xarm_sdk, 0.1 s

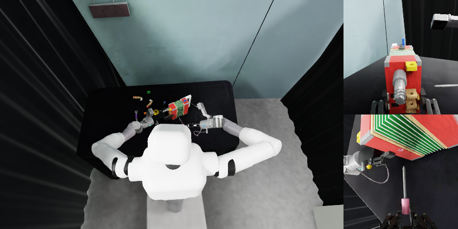R 364 -89 89, 17 76 -63, 33 -65 -69, 14. L 478 17 92, 47 -89 0, -89 -47 0, 60. Camera -193 4 1278, 48 0 -88, 0 -100 0
right.set_servo_cartesian([364.5, -89.4, 88.5, -132.6, -21.1, 5.3])
right.set_gripper_position(159)
left.set_servo_cartesian([477.8, 17.3, 92.0, -71.7, -89.8, -170.6])
left.set_gripper_position(704)

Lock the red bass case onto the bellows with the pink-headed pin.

right.set_servo_cartesian([374.1, -80.8, 88.3, -131.6, -21.3, 5.4])
right.set_gripper_position(0)
left.set_servo_cartesian([477.7, 17.6, 92.1, -77.8, -89.8, -164.5])
left.set_gripper_position(220)
